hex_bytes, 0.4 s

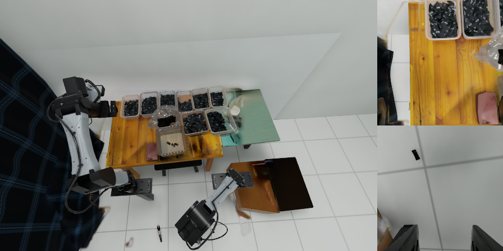R 35 1197 -7, 15 99 -5, -98 16 10, 46. L -390 629 431, -6 86 51, 100 3 8, 98. Camera 1428, -2 87 49, 100 2 0

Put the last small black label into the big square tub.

921563CB07267EE4E1850800800800800800800000
